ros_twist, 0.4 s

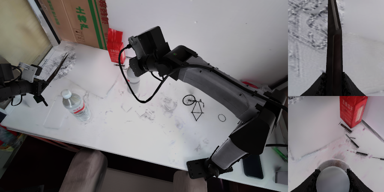R 424 -111 233, 63 37 -69, 50 -87 -1, 32. L 485 330 68, 64 -32 -70, -44 -90 0, 20. Camera 23 -58 678, 47 -14 -87, -15 -99 7

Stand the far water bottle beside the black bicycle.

right_twist: {linear: {x: 0.001, y: -0.001, z: -0.003}, angular: {x: 0.00, y: -0.01, z: -0.01}}
right_gripper: {position: 0.000}
left_twist: {linear: {x: 0.000, y: 0.000, z: 0.000}, angular: {x: 0.00, y: 0.00, z: 0.00}}
left_gripper: {position: 0.000}
